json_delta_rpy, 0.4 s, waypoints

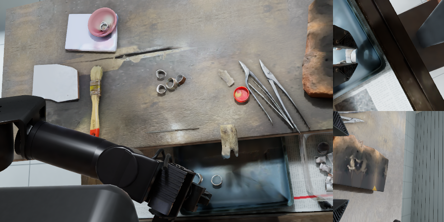R 365 -339 145, 76 22 -61, 25 -97 -3, 103. L 144 19 -76, 0 0 -100, 38 93 0, 26. Camera 142 -202 869, 20 31 -93, 6 -95 -30

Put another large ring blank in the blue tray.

{"left": {"position": {"x": -3.5, "y": 0.0, "z": -13.5}, "rotation": {"roll": 0.1, "pitch": 0.4, "yaw": -0.2}, "grip": 0.15}}
